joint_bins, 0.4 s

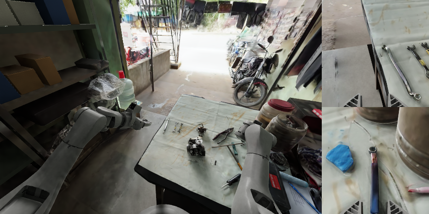R joints -40 7 29 -104 19 -59 -43, 543 -550 20, 42 -57 -71, -81 -59 -1, 27. L joints 39 31 13 -119 -22 68 -20, 611 102 117, 61 -45 -66, -59 -80 0, 28. Base. Camera 53 26 649, 81 -1 -59, -1 -100 0

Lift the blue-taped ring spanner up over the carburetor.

125 130 127 127 127 132 128 59 128 128 128 128 128 128 128 61 128 128 128
